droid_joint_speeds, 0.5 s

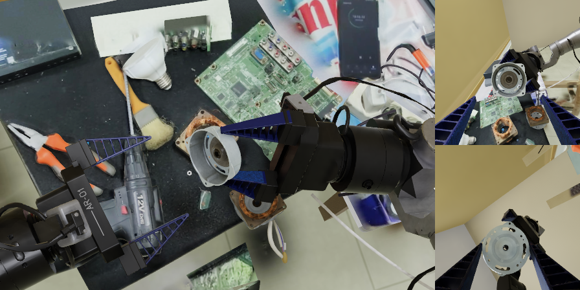R joints -29 -14 15 -55 -130 81 -81, 353 46 228, 12 96 24, -55 27 -79, 74. L joints -18 81 -57 -112 25 -38 79, 321 117 242, 41 -91 -7, -90 -38 -21, 102. Camera 185 59 1022, 22 -1 -98, -6 -100 0

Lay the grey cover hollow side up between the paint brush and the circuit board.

[0.00, 0.00, 0.00, 0.00, 0.00, 0.00, 0.00, 0.68, -0.14, -0.16, -0.03, -0.01, -0.03, 0.21, -0.04, 0.00]
